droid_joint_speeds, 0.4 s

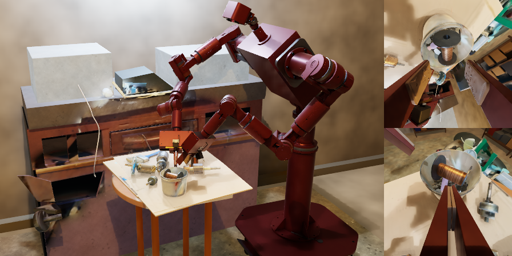R joints 10 95 4 -47 86 28 -30, 499 99 98, 27 71 -65, 94 -35 0, 0. L joints 20 108 -63 -94 3 92 -154, 490 173 140, 53 -28 -80, 75 60 29, 44. Camera 996 1681 857, -32 -88 -34, -94 34 0

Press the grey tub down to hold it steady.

[-0.04, 0.02, 0.03, 0.07, 0.03, -0.01, -0.10, 1.00, 0.00, 0.00, 0.00, 0.00, 0.00, 0.00, 0.00, 0.40]
